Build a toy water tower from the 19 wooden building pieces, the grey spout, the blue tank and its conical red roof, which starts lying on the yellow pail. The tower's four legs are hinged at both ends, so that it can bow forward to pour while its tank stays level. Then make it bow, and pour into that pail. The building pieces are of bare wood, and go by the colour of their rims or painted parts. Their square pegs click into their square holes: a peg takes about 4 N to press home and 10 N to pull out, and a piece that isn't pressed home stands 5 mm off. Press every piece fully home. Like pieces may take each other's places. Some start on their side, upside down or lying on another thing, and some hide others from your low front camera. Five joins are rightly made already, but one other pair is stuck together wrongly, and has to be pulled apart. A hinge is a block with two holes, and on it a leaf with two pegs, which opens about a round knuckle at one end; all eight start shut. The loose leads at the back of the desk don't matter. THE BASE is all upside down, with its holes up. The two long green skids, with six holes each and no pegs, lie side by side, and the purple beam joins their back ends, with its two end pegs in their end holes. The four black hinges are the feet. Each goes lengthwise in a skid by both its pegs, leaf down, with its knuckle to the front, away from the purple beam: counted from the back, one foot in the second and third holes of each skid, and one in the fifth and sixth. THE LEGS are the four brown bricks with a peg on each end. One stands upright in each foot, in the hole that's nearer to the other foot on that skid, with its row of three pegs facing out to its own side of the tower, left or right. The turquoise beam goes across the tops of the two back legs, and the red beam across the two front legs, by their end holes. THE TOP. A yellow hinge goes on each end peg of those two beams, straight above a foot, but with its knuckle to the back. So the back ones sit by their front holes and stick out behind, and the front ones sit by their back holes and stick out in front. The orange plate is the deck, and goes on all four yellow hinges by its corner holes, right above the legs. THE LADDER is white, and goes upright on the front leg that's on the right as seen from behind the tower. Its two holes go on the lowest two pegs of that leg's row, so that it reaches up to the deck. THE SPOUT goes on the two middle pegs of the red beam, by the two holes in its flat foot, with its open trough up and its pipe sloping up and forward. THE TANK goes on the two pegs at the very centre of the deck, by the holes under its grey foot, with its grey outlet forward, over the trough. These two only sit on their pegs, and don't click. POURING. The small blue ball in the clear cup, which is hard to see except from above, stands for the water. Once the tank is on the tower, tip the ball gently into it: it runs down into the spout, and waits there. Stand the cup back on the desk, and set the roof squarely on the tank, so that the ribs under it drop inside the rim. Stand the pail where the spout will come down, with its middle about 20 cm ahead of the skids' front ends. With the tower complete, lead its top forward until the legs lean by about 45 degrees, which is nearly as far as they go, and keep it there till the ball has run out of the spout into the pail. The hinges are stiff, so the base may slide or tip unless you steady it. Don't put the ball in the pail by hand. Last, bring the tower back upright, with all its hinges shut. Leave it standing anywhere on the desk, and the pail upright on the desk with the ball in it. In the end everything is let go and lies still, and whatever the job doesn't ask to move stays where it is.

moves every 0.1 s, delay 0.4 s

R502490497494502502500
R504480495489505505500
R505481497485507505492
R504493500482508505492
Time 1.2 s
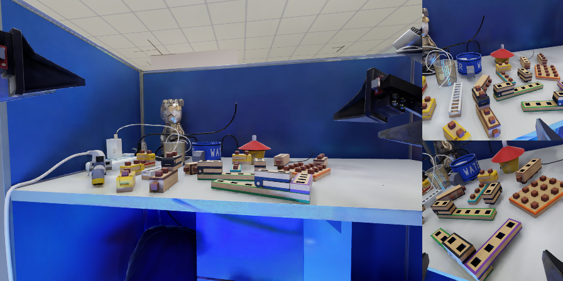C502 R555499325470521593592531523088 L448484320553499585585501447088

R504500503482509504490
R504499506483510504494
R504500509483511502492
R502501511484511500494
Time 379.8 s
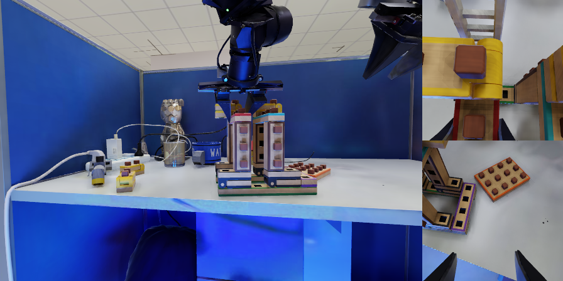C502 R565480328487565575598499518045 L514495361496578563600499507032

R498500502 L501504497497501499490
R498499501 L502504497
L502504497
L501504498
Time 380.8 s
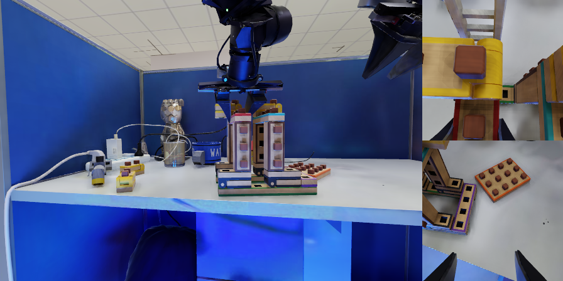C502 R565480329487564575598499518045 L514495361497578562600498506034

hold
hold
hold
hold
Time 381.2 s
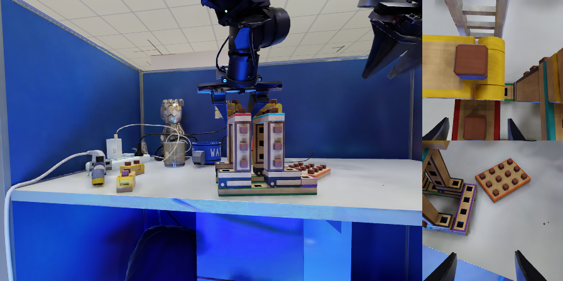C502 R565480329486564576598499518045 L513496361498579561600498507044

hold
hold
hold
L499493494
L500485488
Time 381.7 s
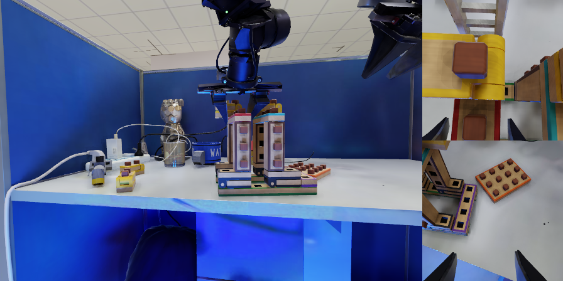C502 R565480329486564576598499518045 L513496361497580560600498507044

L500472480
L499461476
L485453486501496497500
L473451497500492497500
L464467511499487497512
L461488517498485499512
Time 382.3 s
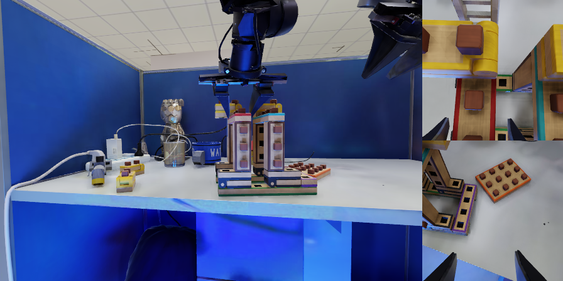C502 R565480329486564576598499519045 L515488355497580561600499506044

L466502517497486500507
L468505518497486499509
L469506519497485499508
L471508518497486499500
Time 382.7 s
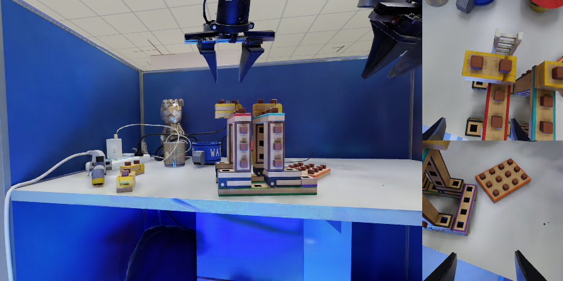C502 R565480329486564576598499519045 L506474356495579561598493517052

L470512516497486499507
L470512518497486498507
L472511518498487498500
L472514516497487498508
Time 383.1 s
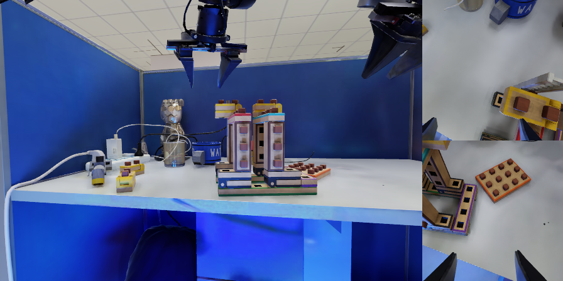C502 R565480329486564576598499519045 L493476365483581556592493538063

L472518515497486498507
L472520515496486498500
L472520515497486498508
L472522513497486499508
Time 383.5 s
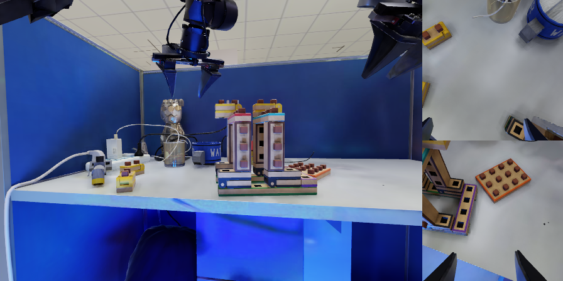C502 R565480329486564576598499519045 L481480372475582551584493554072

L472522514497486498500
L483515509498492498500
L484516507498492499500
L481519510499490498500
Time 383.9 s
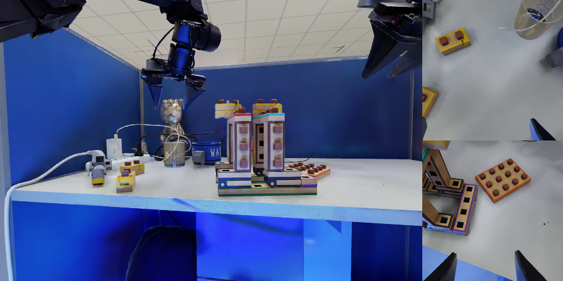C502 R565480329486564576598499519045 L471486378467584544574494567081

L475523513498488498500
L481519509498491499500
L482520507498492499500
L483523507498492499500
